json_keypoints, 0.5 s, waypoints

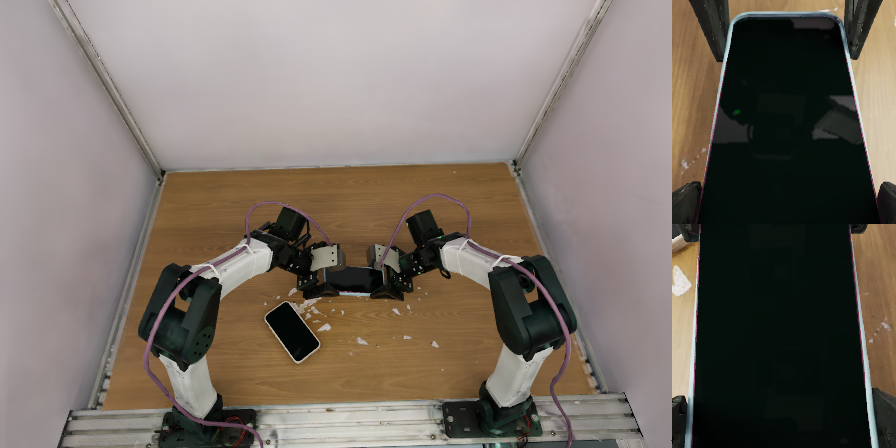R 309 -75 69, -1 74 -67, 100 -3 -5, 76. L 312 25 85, -3 -71 -70, -100 2 3, 76. Camera -123 17 952, 57 0 -82, -3 -100 -2
{"right": {"points": [310.0, -164.2, 149.4, 261.1, -73.2, 71.6, 357.3, -76.5, 66.9]}, "left": {"points": [315.7, 110.5, 169.0, 263.6, 25.7, 86.5, 359.8, 23.8, 83.8]}}

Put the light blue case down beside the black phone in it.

{"right": {"points": [317.2, -155.2, 175.4, 290.3, -73.2, 87.3, 346.8, -74.5, 86.9]}, "left": {"points": [319.2, 103.4, 182.0, 289.0, 25.3, 91.5, 345.3, 25.6, 90.0]}}
